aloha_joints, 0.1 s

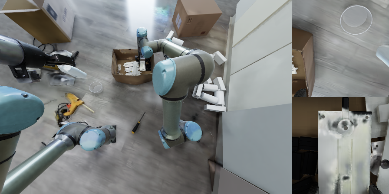R joints 102 -51 80 -119 -91 13, 664 -28 52, 0 0 -100, 0 100 0, 55. L joints 72 -127 113 -103 -82 -16, 372 367 423, 46 1 -89, -2 100 1, 88. Camera 76 6 771, 29 -6 -96, -7 -100 4
[1.265, -2.211, 1.964, -1.797, -1.425, -0.275, 1.00, 1.784, -0.897, 1.399, -2.083, -1.580, 0.219, 0.62]

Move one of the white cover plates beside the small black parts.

[1.265, -2.211, 1.964, -1.797, -1.425, -0.275, 1.00, 1.757, -0.907, 1.431, -2.105, -1.580, 0.228, 0.17]
